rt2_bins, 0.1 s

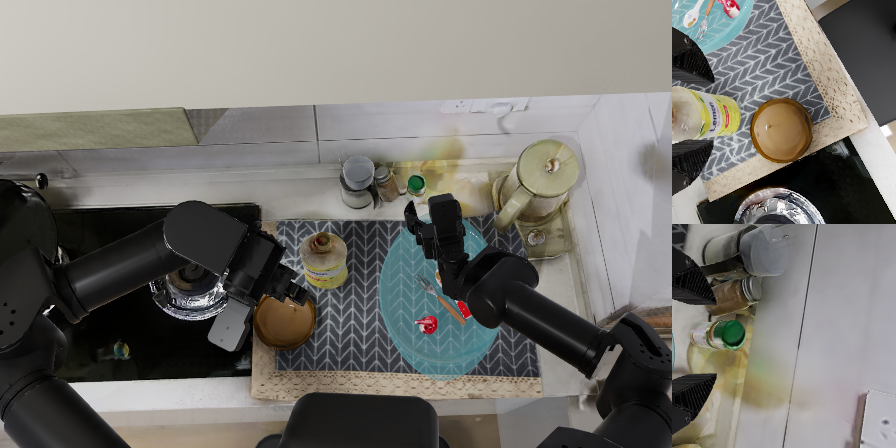R 590 -179 170, 83 7 -55, 14 -98 10, 62. L 370 118 301, 12 -11 -99, 48 88 -4, 51. Camera 52 13 1381, 38 1 -92, -3 -100 -2

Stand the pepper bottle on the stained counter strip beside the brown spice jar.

1 128 128 128 128 128 128 106 128 128 128 128 128 128 128
